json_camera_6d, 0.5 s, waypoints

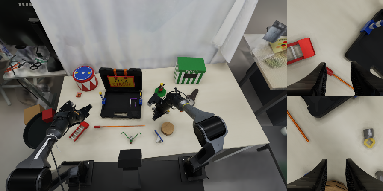R 80 108 933, -30 43 85, 56 -65 52, 24. L -339 115 862, 0 9 100, 73 -68 6, 34. Camera 950, 0 -54 -84
{"right": {"position": [0.080, 0.108, 0.933], "rotation": [-0.774, -0.632, 0.042, 0.557, -0.647, 0.521], "gripper": 0.024}, "left": {"position": [-0.339, 0.115, 0.862], "rotation": [-0.687, -0.724, 0.068, 0.727, -0.684, 0.065], "gripper": 0.034}}

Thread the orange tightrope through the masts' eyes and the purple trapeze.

{"right": {"position": [0.099, 0.151, 0.909], "rotation": [-0.616, -0.702, 0.358, 0.787, -0.527, 0.320], "gripper": 0.025}, "left": {"position": [-0.321, 0.139, 0.897], "rotation": [-0.908, -0.392, 0.149, 0.419, -0.862, 0.284], "gripper": 0.034}}
